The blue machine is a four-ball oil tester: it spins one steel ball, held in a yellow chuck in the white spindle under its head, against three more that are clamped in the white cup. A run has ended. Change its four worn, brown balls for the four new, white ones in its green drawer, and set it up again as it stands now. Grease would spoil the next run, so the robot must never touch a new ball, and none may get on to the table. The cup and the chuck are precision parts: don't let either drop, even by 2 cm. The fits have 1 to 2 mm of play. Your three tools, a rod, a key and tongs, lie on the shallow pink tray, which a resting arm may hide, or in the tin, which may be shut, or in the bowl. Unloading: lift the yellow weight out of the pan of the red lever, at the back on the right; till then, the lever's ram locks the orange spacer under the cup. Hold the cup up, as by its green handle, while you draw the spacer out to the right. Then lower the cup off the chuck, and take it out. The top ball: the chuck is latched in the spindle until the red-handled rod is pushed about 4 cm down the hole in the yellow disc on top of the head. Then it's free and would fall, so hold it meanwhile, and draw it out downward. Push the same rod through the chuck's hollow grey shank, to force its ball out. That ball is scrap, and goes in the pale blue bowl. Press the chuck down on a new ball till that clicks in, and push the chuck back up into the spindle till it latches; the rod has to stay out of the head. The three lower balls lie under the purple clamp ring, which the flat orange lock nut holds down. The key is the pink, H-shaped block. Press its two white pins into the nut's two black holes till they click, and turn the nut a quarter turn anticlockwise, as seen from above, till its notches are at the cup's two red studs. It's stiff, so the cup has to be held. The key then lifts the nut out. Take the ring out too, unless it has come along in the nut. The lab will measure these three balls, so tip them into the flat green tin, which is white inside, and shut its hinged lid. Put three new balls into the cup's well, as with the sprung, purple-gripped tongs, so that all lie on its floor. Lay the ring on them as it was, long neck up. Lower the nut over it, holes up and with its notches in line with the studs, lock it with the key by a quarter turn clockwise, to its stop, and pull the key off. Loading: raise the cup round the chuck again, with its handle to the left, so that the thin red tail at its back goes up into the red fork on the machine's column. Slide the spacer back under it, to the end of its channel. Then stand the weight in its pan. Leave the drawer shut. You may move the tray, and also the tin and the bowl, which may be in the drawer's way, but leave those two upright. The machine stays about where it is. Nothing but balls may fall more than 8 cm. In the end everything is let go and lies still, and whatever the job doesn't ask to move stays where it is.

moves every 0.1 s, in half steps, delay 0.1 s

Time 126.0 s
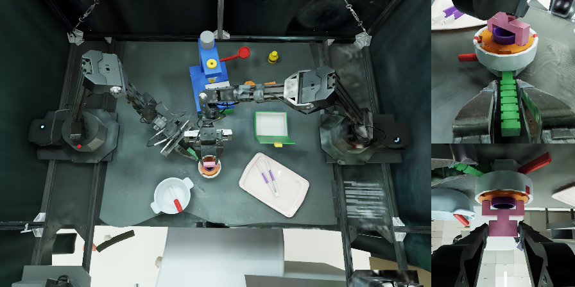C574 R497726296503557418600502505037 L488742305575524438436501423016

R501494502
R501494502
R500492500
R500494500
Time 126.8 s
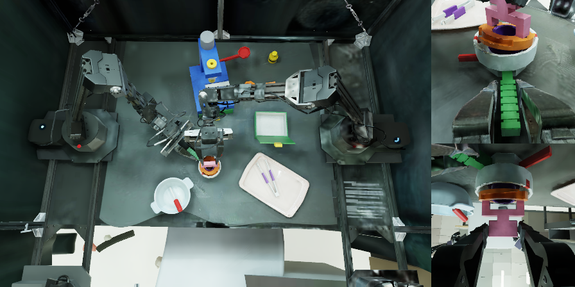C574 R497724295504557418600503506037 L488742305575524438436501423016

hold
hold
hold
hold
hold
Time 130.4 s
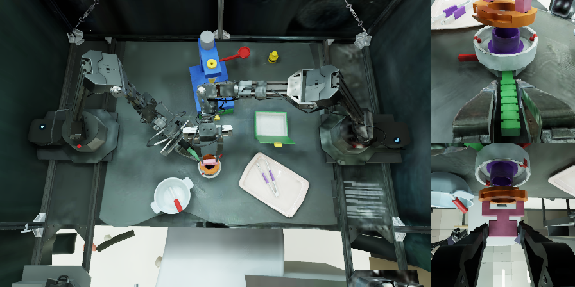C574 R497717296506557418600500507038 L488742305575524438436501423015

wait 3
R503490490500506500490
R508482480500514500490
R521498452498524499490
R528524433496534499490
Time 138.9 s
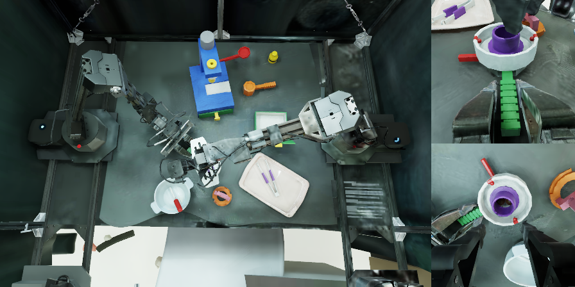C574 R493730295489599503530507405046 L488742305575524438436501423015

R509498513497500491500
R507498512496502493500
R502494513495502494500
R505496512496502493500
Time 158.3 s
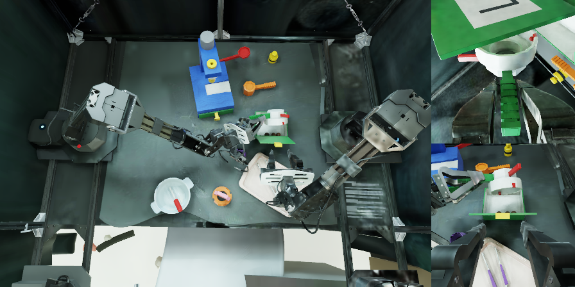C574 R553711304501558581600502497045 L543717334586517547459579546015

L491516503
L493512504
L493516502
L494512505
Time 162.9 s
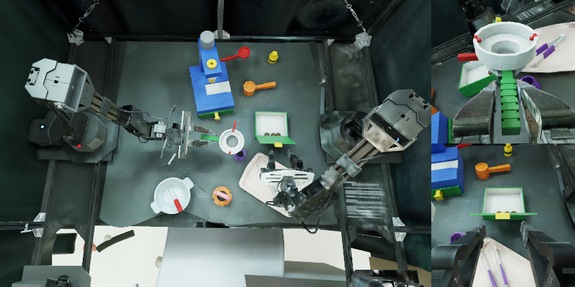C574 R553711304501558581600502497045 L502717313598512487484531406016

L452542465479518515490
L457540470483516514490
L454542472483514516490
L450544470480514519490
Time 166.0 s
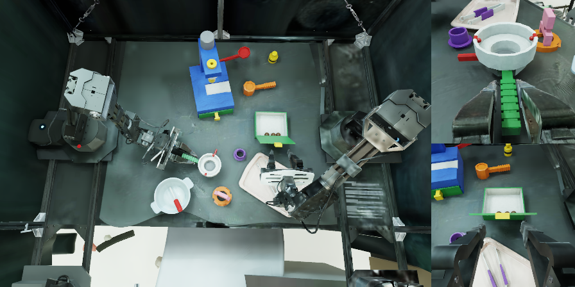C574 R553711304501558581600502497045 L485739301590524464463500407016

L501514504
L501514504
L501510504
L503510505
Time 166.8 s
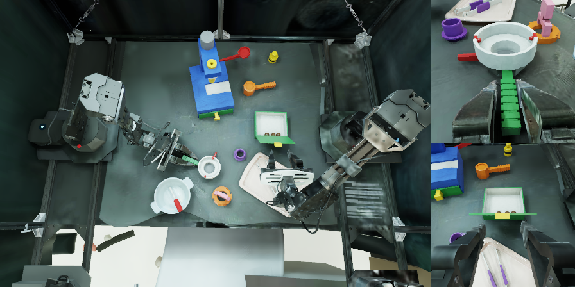C574 R553711304501558581600502497045 L485742301590524464463500407016

L501500504
L500502506
L501500504
L500502506499500502526
L501502504499500502526
L499502502499500502520
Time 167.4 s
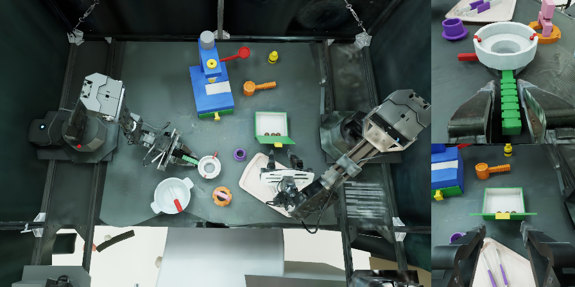C574 R553711304501558581600502497045 L485742301590524464463500407029

hold
hold
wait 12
R498508512501502498500
R498514520
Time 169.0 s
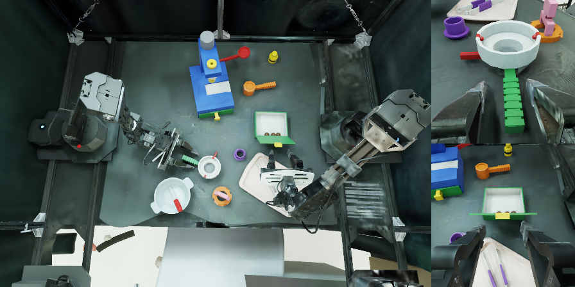C574 R553712304501558581600502497045 L485742302590524464463500407040

R499516523501502498500
R499516525
R499512523
R499512523
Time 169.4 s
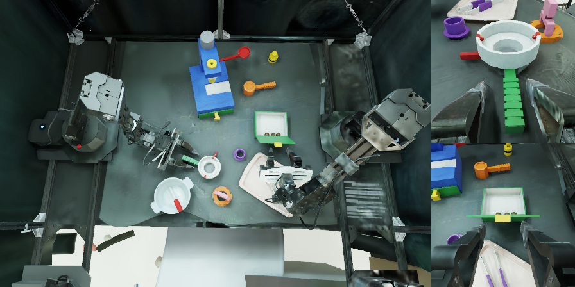C574 R553714307502558581600501497045 L485742302590524464463500407040

R501510519
R499508518
R501508519
R501506519
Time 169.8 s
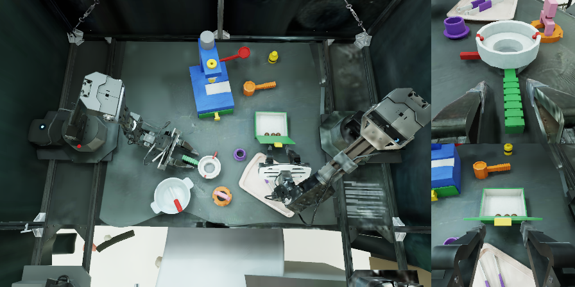C574 R553716309502558581600500497045 L485743302590524464463500407040

R500502513
R500500508
R500498506
R500498506
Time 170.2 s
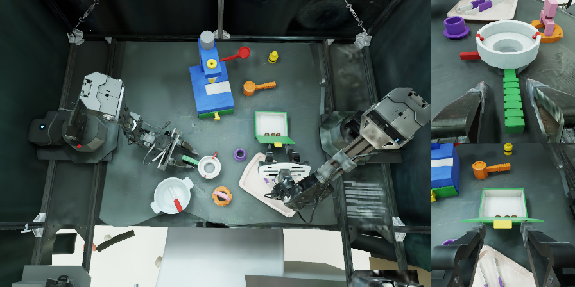C574 R553717310502558582600500497045 L485743302590524464463500407040

R500498508
R500498506
R501498504499502502472
R500498500500502500472
R500500500500500500484
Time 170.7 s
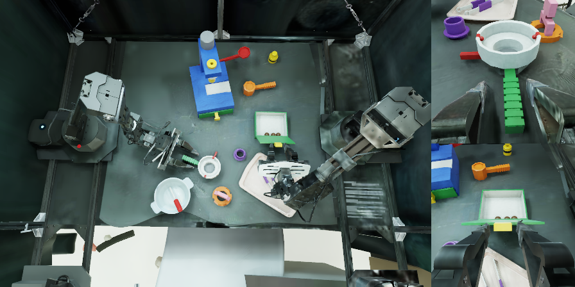C574 R553717311503558581600501496028 L485743302590524464463500407040

hold
hold
hold
R500498500500500500506
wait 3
R498492512483500501500 L494478500
R499488525468500501500 L490458505
R500486534458500502500 L485444508
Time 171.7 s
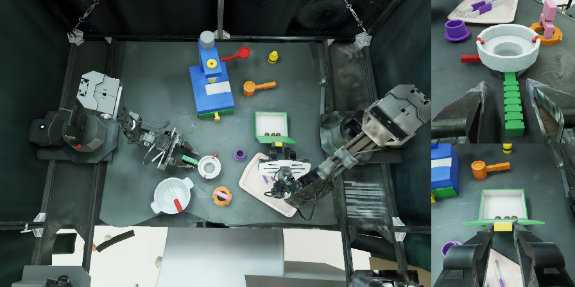C574 R553715313503565576600501496022 L485739301590524464463500407040

R502488536456500501500 L483446509
R504490537456500501500 L486468511
R500492535456500501500 L493488508
R501498538456500501500 L496502507
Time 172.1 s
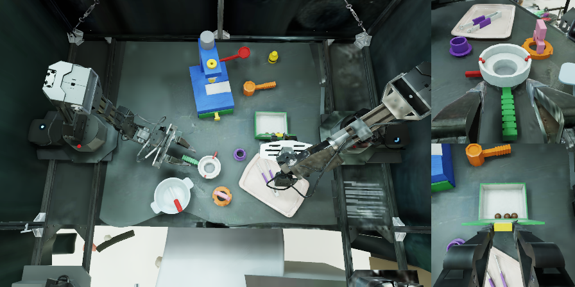C574 R553713319502583555600500496022 L483731302590524463462500408040

R502500536456500501500 L498504506
R502504536456500501500 L498504506
R502508536456500501500 L498504506
R500510535456500501500 L498504506
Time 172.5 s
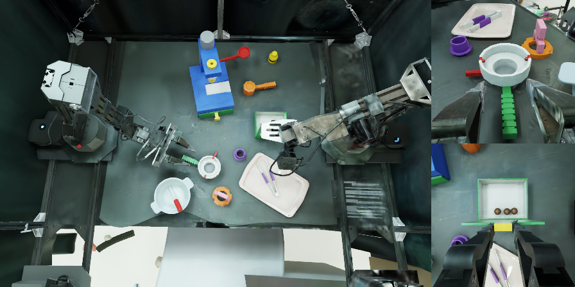C574 R553712326501595531600500497022 L483732302590524463462500407040

R500514535456502501500
R498514533453502503500
R499518531454502501500
R499522531454504501500
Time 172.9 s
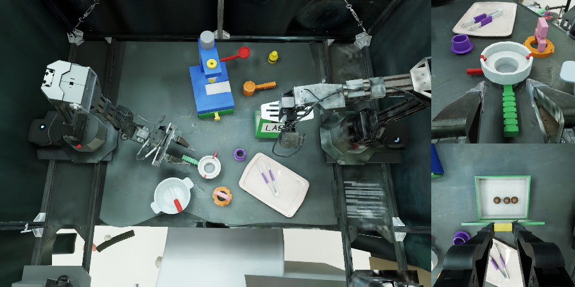C574 R554714332500600507600500498022 L483732302590524464463500407040

R500524529454504501500
R498528527452504500500
R496530526452502500500
R495530524452502500500
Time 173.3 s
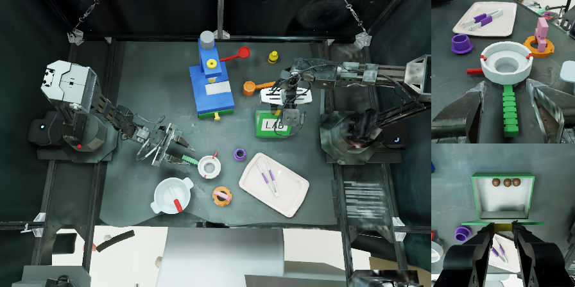C574 R555717339499597477600500497022 L483732303590524464463500407040

R493530523452502500500
R492534520452502500500
R492536519450502500500
R493536515450502500500
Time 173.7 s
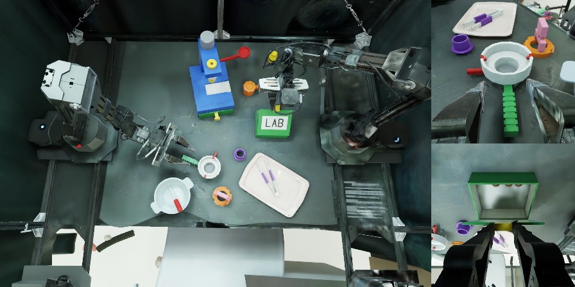C574 R555722344499587451600500497022 L483732303590524464463500407040

R492538512452502500500
R492538512452502500500
R491538508452502500500
R492538506452502500500
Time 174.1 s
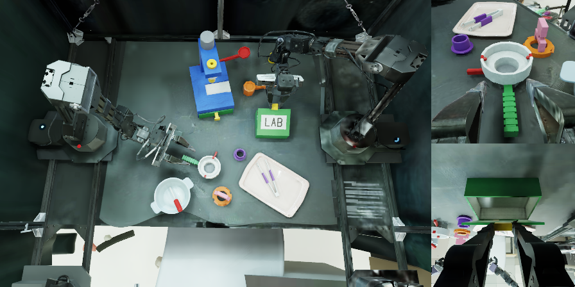C574 R555728347498571429600500497022 L483732303590524464463500407040

R492536506456502499500
R493526502469500499500
R494520500475500501500
R494518498479500502500
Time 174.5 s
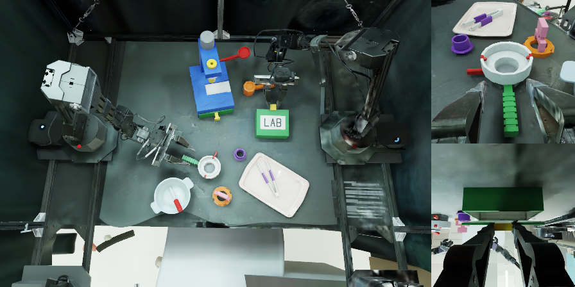C574 R554733348498555417600499498022 L483732303590524464463500407040

R494518498477502499500
R492518500479502500500
R494518500479502500500
R494518498479502500500
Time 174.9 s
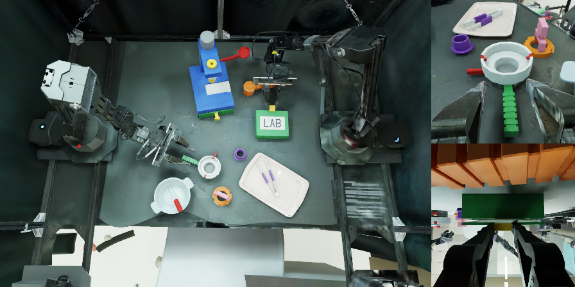C574 R554736348498545411600499498022 L483732303590524464463500407040

R494514498483502501500
R492510498490500499500
R494508498
R494508498
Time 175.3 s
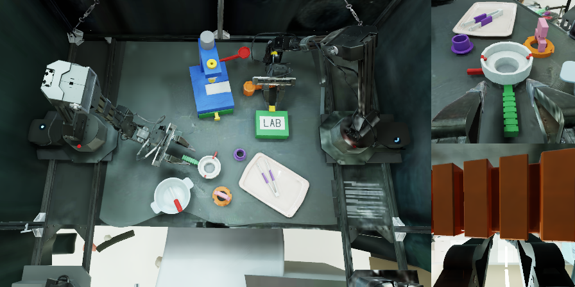C574 R554736348498539408600499497022 L483732303590524464463500407040

R494510498
R494508498
R494508498
R495508496
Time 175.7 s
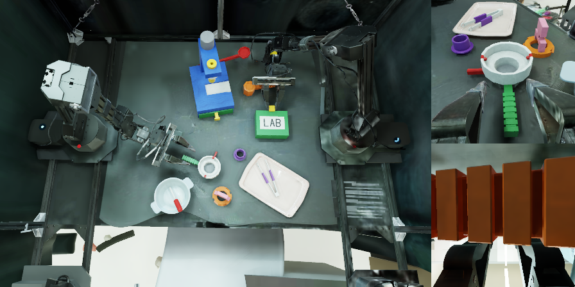C574 R554736349498538408600499498022 L483732303590524464463500407040

R495508496
R495508496500502500520
R495510496500500500520
R495504496498500499513
R499500498
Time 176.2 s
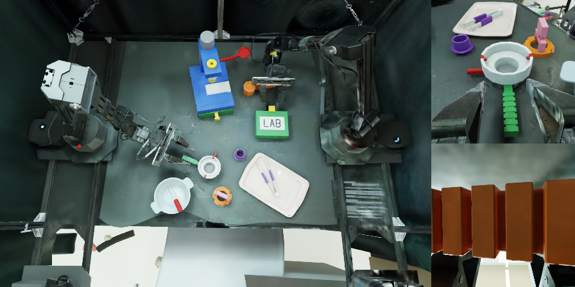C574 R554737349497539408600499497040 L483732303590524464463500407040

R497498497
R497498497
hold
hold
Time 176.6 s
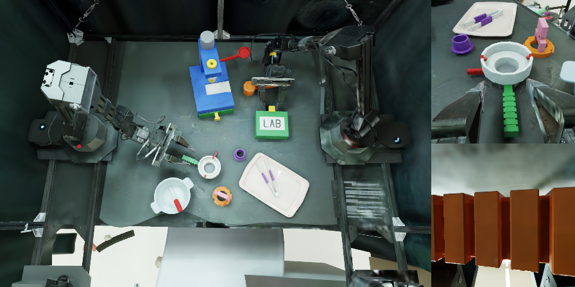C574 R554737348498538408600499497041 L483732303590524464463500407040

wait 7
R502478521502500501500 L526472512515498492500
R503456545504498499500 L551440524530496482500
R504450528513496498500 L563424534535494481500
R507456504523494494500 L561426535532492484500
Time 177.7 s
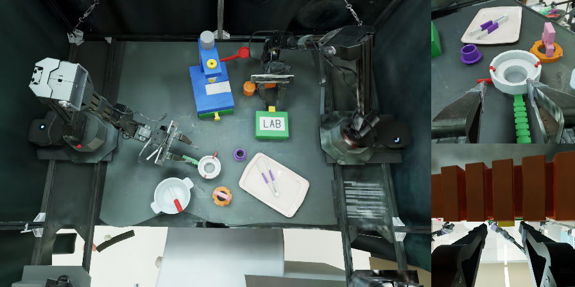C574 R554733351501539408600497499041 L488725305592524468464515408040

R504464487526494495500 L553434533529492488500
R506472466528492492500 L550434534528492490500
R508476459530490492500 L552432536530492490500
R509480463527490494500 L548436535528492492500
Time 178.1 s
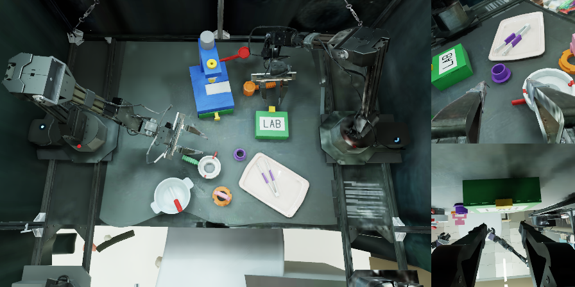C574 R554728347507553416600492503041 L496715311594524476469534411040

R510482461531490495505 L547436539530492497500
R511486457533490493505 L547434544534490500500
R509488463528492496500 L541442537527492500500
R508490459530490497500 L540444541527492506500
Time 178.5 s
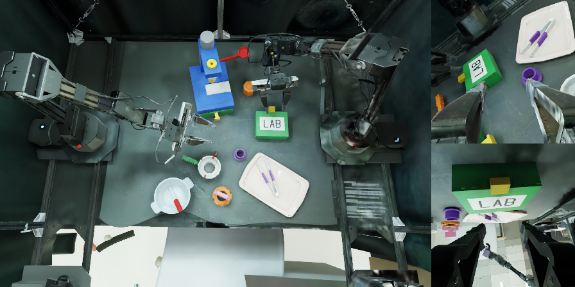C574 R555725341514565425599487507046 L502708317595528484472549417040

R511492455536490498500 L544444549534492510500
R508494446541486502500 L542448556537492517500
R507496443543484503500 L538456553534494521500
R505500443542484506505 L533468550530498524500
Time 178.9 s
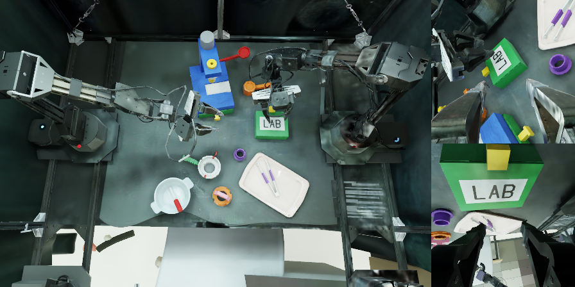C574 R556723330520581445598483511046 L508701326591541496468564430040

R500504444541484508505 L530476547529500528500
R495508440540484512500 L525492543528502531500
R490512436537482515500 L522506538525504537500
R485518433534482519500 L518512530519504535500
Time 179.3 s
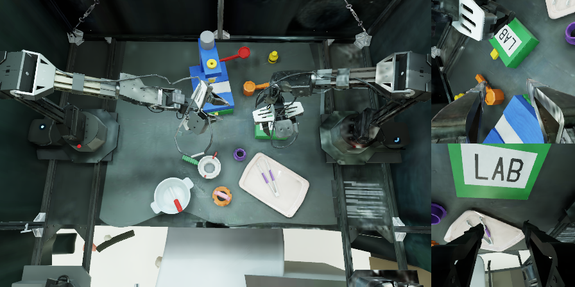C574 R555724319519593468598485516050 L511701334581559504453568444040

R483520430532482520500 L515516525515506534500
R486518448523486515500 L513508519510504524500
R484520449518486516500 L512510516508504521500
R483526445516486515500 L511510512508506521500
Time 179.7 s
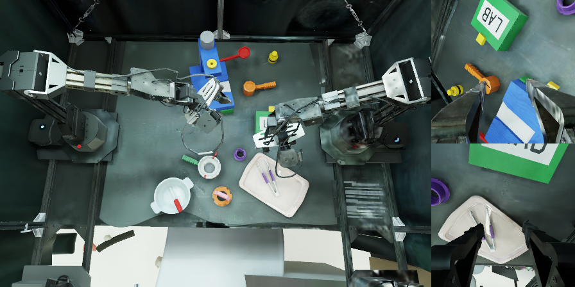C574 R552727308512598484597491523050 L511706337568573507439562451040

R482530434518484516500 L511516514508508523500
R486538429517484513500 L509516513507508525500
R487544431513484512500 L507518512505508525500
R487544433513484512500 L505520510505510525500
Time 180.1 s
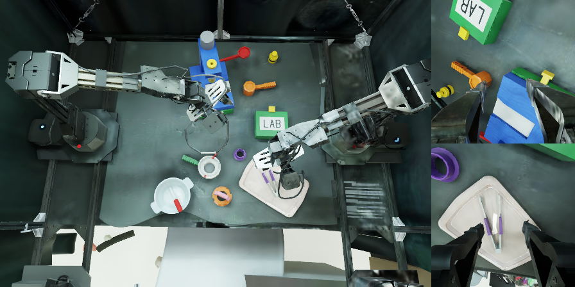C574 R550732295505600494595497531050 L511711339555583507426552458040

R490530457508490509500 L508508507502506515500
R493516481505494506500 L506516508502508520500
R490506499 L502528509504512528500
R489502503 L496538507502516536500
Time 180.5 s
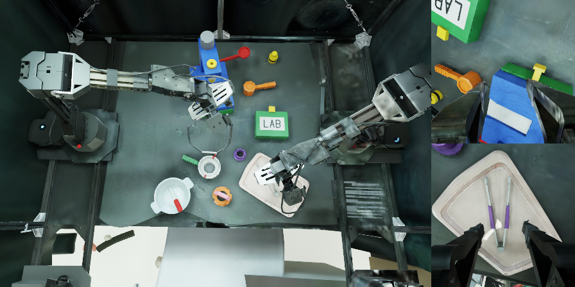C574 R550736289502600498594498535050 L510717340542591506416541465040

R491502502 L494540507501516538500
R491502502 L494536505498516535500
R493502502 L495532503497514530500
R493500502 L498524501497512524500
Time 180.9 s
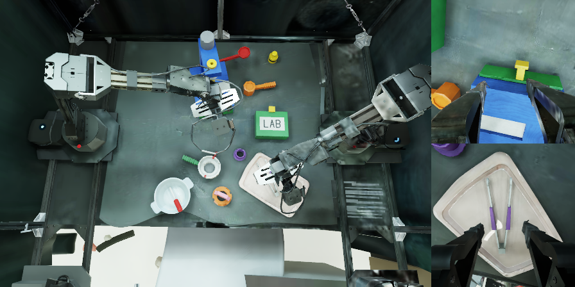C574 R550736289502600499594499535050 L507725341522598503406522473040

R496498501 L502508501498506512500
L504502501497506510500
L504500501498506508500
L502504501497506510500
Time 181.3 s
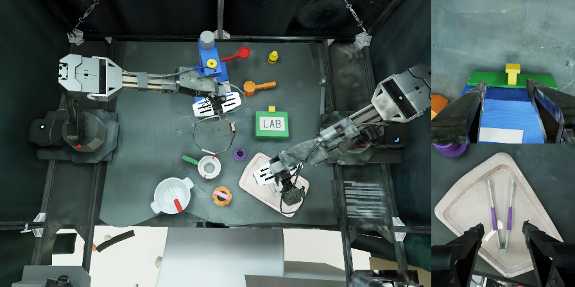C574 R549736289501600499594499535050 L506729341510599501403510478040

L504502501497506510500
L504502501498506508500
L504504501498506508500
L504500499498504506500
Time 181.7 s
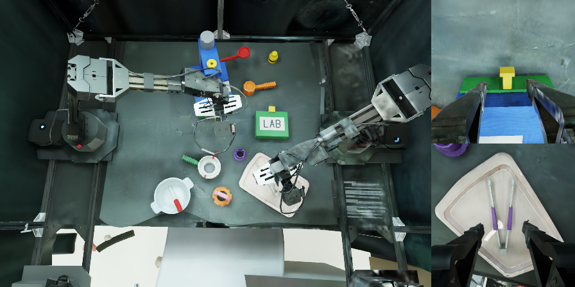C574 R549736289501600499594499535050 L504732341502600499402502482040

L506494500
L508490500
L510488501
L510488501
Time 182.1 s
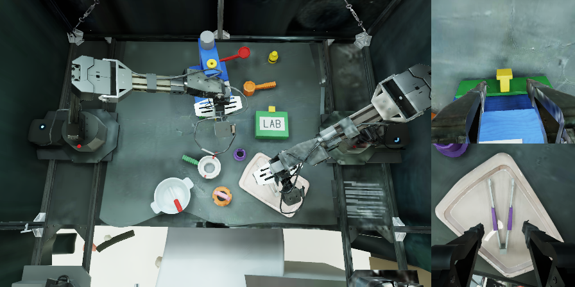C574 R549736289501600499594499535050 L504733341500600499402500482040

L510488501
L508490500
L504494501
L504496501
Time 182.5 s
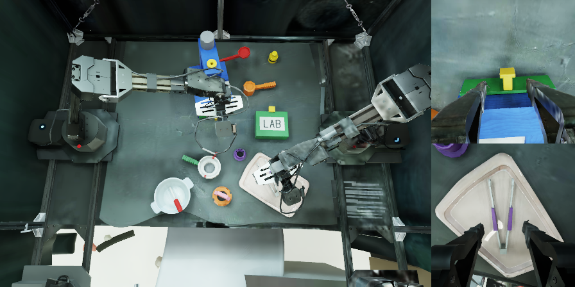C574 R549736289501600499594499535050 L505732341501600499402501483040

L500496500
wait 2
L496512501
L494524505500502500500
L493534502
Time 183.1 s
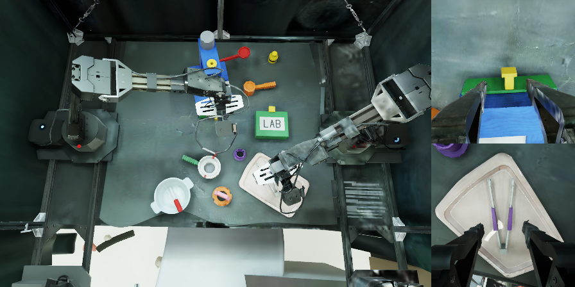C574 R549736289501600499594499535050 L506732341502600499401502483040

L491536502
L490532499
L490528497
L492528500
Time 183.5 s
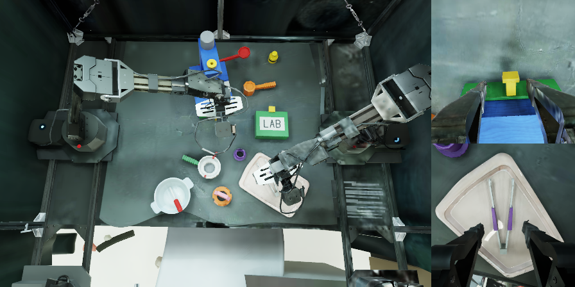C574 R549736289501600499594499535050 L505736341503600499401502483040

L492528500
L492528498
L490528497
L490522499
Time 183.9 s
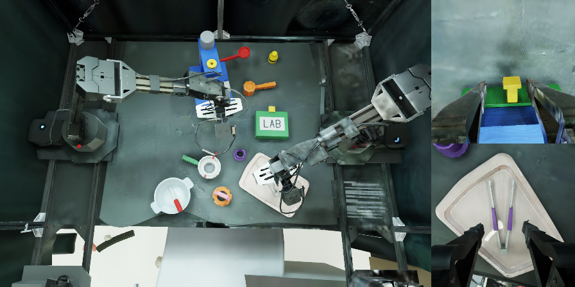C574 R549736289501600499594499535050 L506739341503600499401502483040

L490516499
L492512498
L490510499
L492510498
L490512497
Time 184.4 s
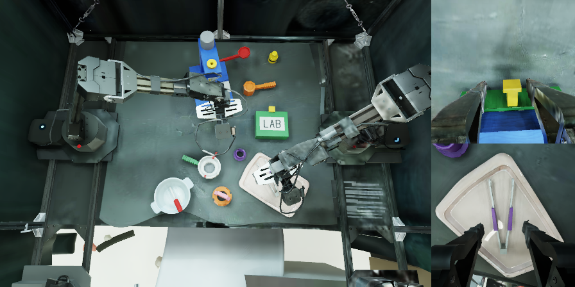C574 R549736289501600499594499535050 L505740341502600499401502483040

L494506500
L496504501499500502469
L498502499499500502469
L498502499499500502482
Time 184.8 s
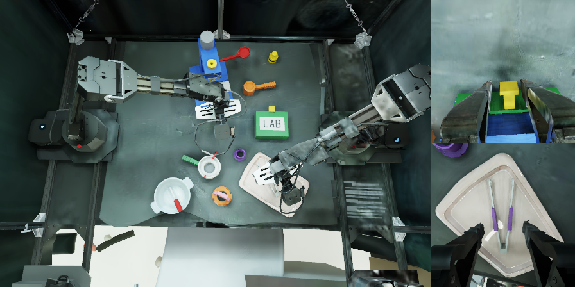C574 R549736289501600499594499535050 L504741341501600498401501483020

L500500500500500500490
L500500500500500500490
L500500500500500500490
hold
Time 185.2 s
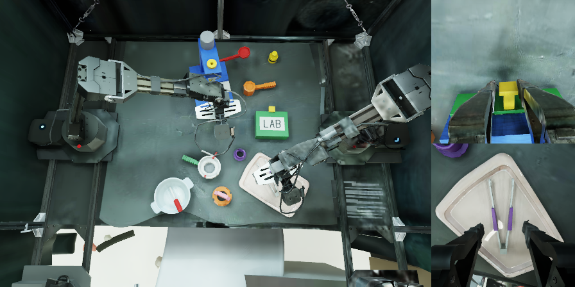C574 R549736289501600499594499535050 L504741341501600498401501483020

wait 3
L501502490
L503500482
L506502466
L508502452
L512500441
L513500437
L510502438
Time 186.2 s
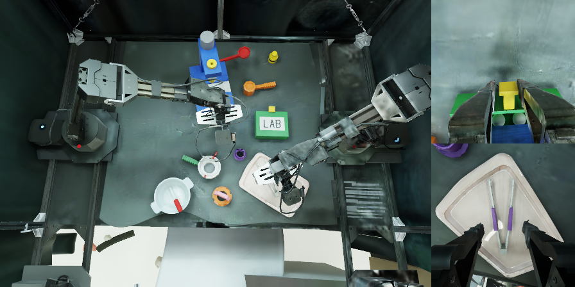C574 R549736289501600499594499535050 L506741334501600498401501483020

L510500445
L507500456
L507500462
L507500464
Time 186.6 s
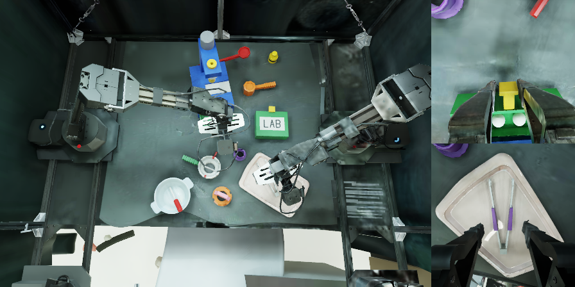C574 R549736289501600499594499535050 L507741328501600498401501483020

L506500466
L505502468
L505500476
L505498476
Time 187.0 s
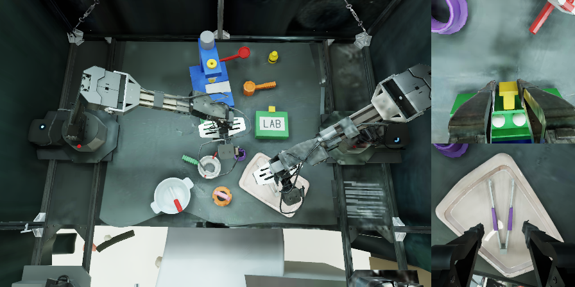C574 R549736289501600499594499535050 L507741325501600498401501483020

L504500472
L505502470
L505500476
L503500482
